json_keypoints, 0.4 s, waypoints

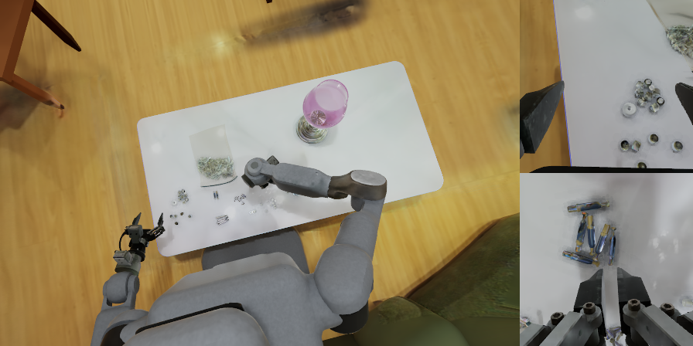R 336 -124 52, 1 0 -100, -87 -49 0, 13. L 294 335 183, 78 -20 -59, -24 -97 2, 88. Camera 193 -97 1232, 15 -3 -99, -23 -97 0
{"right": {"points": [335.0, -123.9, 171.9, 350.0, -116.0, 51.9, 321.3, -132.3, 51.8]}, "left": {"points": [200.6, 359.1, 253.9, 281.3, 282.2, 183.9, 307.0, 387.2, 181.7]}}

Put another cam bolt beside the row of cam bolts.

{"right": {"points": [334.1, -131.9, 173.5, 350.4, -126.3, 53.7, 319.7, -137.2, 53.4]}}
